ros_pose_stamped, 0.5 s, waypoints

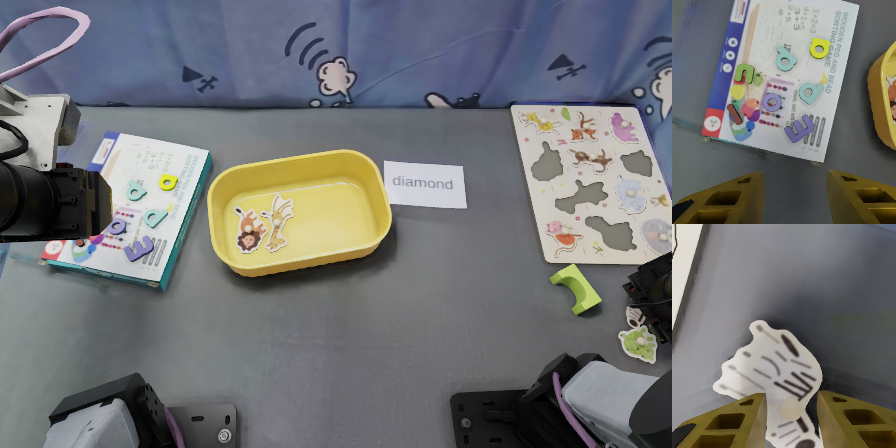R 129 -419 18, 12 -31 -94, -94 -33 -1, 25. L 216 275 187, 42 0 -91, 1 -100 1, 32. Camera -25 33 625, 44 -5 -90, -5 -100 3
right_pose: {position: {x: 0.1286, y: -0.4186, z: 0.0179}, orientation: {x: 0.805, y: -0.569, z: 0.140, w: 0.095}}
right_gripper: {position: 0.0255}
left_pose: {position: {x: 0.2163, y: 0.2755, z: 0.1873}, orientation: {x: 0.977, y: 0.005, z: 0.214, w: 0.002}}
left_gripper: {position: 0.0323}

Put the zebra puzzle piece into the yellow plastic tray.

right_pose: {position: {x: 0.1285, y: -0.4187, z: 0.0175}, orientation: {x: 0.805, y: -0.569, z: 0.139, w: 0.095}}
right_gripper: {position: 0.0000}
left_pose: {position: {x: 0.2163, y: 0.2755, z: 0.1874}, orientation: {x: 0.977, y: 0.005, z: 0.214, w: 0.002}}
left_gripper: {position: 0.0327}
